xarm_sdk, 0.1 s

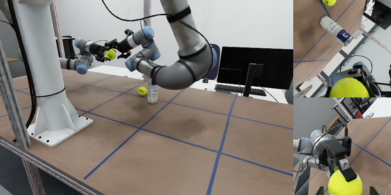R 449 -43 338, 1 88 -47, 67 -36 -65, 87. L 452 -34 326, -1 -98 -21, 67 -17 73, 68. Camera -507 -817 520, 81 44 -38, 48 -88 1
right.set_servo_cartesian([449.5, -42.5, 337.8, -126.1, -36.3, 22.4])
right.set_gripper_position(844)
left.set_servo_cartesian([452.4, -34.5, 325.7, 106.2, 40.7, 9.9])
left.set_gripper_position(658)

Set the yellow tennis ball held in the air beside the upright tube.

right.set_servo_cartesian([449.1, -31.0, 333.5, -126.0, -36.3, 22.5])
right.set_gripper_position(850)
left.set_servo_cartesian([451.3, -45.1, 330.5, 106.1, 40.8, 9.8])
left.set_gripper_position(263)
